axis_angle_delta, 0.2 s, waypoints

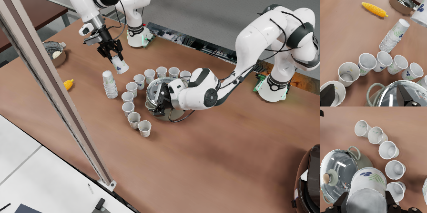R 516 -243 336, 0 48 -88, 34 -83 -45, 55. L 602 32 258, -4 -78 -63, -88 -26 39, 89. Camera 1142 422 1090, -51 -33 -80, -53 85 -1

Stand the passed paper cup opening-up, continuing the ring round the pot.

right position: -1.9 7.6 1.7; rotation: 1.00 -0.06 -0.08 27.5; gripper: 1.6
left position: -4.6 2.4 5.4; rotation: -0.67 0.67 0.32 26.8; gripper: 9.0
